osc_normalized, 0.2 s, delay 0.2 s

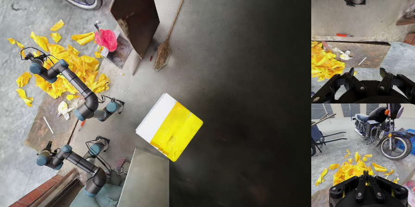R 665 -470 763, 59 -37 -72, -53 -85 0, 3. L 375 314 612, 46 2 -89, -2 100 1, 88. Camera -464 -387 2109, 1 -4 -100, -94 -35 0

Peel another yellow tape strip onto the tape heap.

[0.277, 0.123, -0.213, -0.003, -0.008, 0.074, 0.99, 0.000, 0.000, 0.000, 0.000, 0.000, 0.000, -1.00]
